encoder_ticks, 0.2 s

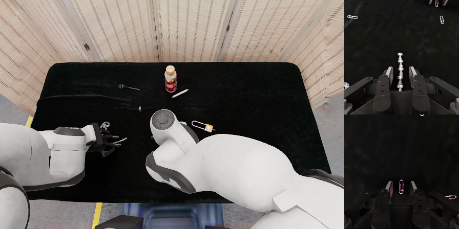R joints 19 26 17 -130 -16 154 75, 425 69 19, 0 0 -100, -95 -30 0, 30. L joints 15 15 3 -148 -77 142 106, 415 305 23, 28 -52 -81, -88 -48 1, 30. Camera 237 12 857, 38 5 -92, 11 -99 -2
2259,2343,2236,569,1869,3799,2905,30,2220,2222,2083,369,1176,3668,3251,30

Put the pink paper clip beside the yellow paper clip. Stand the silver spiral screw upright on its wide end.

2259,2343,2236,569,1869,3799,2905,30,2217,2223,2081,369,1174,3683,3252,30
